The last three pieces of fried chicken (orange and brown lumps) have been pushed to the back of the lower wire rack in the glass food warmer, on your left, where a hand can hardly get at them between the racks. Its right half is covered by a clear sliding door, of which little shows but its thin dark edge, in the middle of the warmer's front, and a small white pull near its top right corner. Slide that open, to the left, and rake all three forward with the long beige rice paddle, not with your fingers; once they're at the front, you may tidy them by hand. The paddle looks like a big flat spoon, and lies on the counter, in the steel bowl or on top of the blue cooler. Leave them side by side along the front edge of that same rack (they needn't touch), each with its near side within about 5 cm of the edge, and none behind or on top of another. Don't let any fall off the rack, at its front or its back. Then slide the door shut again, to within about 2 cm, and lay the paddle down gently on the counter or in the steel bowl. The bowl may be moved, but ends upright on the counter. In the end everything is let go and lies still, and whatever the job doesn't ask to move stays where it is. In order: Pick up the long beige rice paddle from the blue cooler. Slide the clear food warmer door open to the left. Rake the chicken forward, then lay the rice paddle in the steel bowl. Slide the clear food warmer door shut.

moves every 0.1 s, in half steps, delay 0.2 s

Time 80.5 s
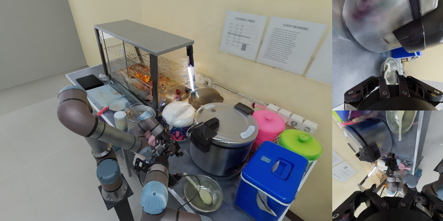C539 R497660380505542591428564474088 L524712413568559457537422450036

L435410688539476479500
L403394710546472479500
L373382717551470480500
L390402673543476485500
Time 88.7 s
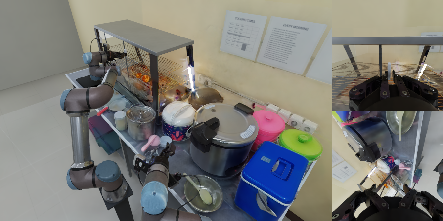C539 R497660380505542591428564474088 L424633597568519571572500431017

L533494466
L533494466
L533494466
L534494463
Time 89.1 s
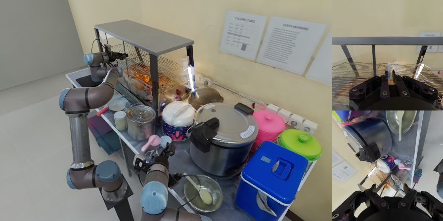C539 R497660380505542591428564474088 L428633592568520570572500430017

L537494461
L536496459
L538494458
L532496464502504499500
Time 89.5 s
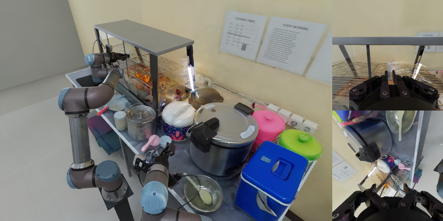C539 R497660380505542591428564474088 L431633588569520570571500430017

L532494464
L532494464
L534494463
L535494462
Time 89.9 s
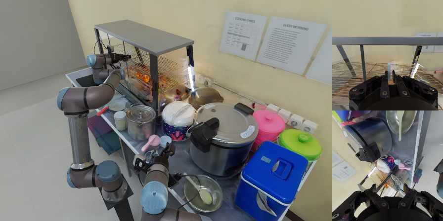C539 R497660380505542591428564474088 L435633585569520570571500430017

L537496461
L538496458500504500500
L532496464
L532496464
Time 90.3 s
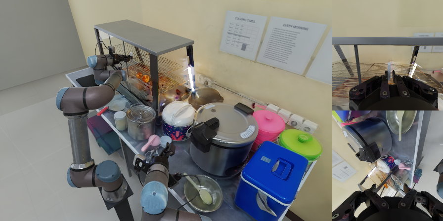C539 R497660380505542591428564474088 L438633581570519569571499429017

L532496464
L534496463
L535496462
L537496461
